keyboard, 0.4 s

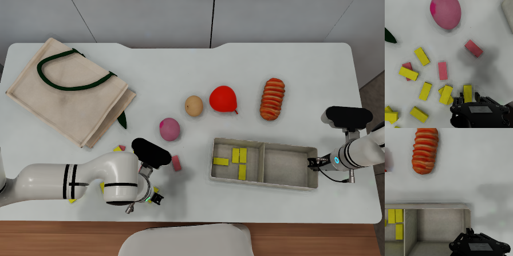R 336 777 122, 0 100 0, 99 0 -11, 2. L -131 815 52, 0 100 0, 88 0 -48, 32. Camera 841, -1 96 30, 100 1 0

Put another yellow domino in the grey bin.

R> x2 L> f10 w1
